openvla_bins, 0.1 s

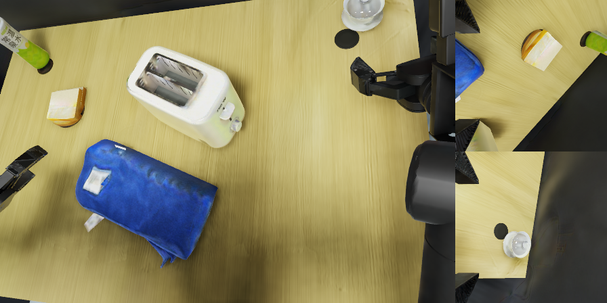R 269 -165 522, 0 -56 83, 96 -24 -16, 108. L -423 13 732, 29 -58 76, 62 -49 -62, 105. Camera 712, -25 -30 -92

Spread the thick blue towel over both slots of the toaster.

128 128 128 128 128 128 255 132 133 124 125 134 125 246
